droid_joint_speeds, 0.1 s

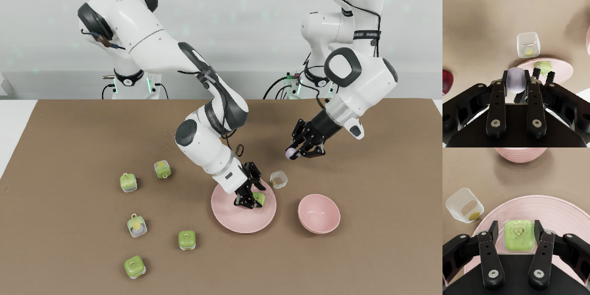R joints 14 39 24 -95 32 154 -66, 614 84 42, 10 61 -78, 95 -30 -11, 54. L joints -10 -5 -9 -138 -54 141 -78, 506 185 120, 17 -57 -80, 97 25 3, 26. Camera 1042 -65 880, -59 3 -81, 3 100 2

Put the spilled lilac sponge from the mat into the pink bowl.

[0.00, 0.00, 0.00, 0.00, 0.00, 0.00, 0.00, 0.39, 0.07, 0.27, 0.09, 0.38, 0.12, -0.15, 0.00, 0.90]
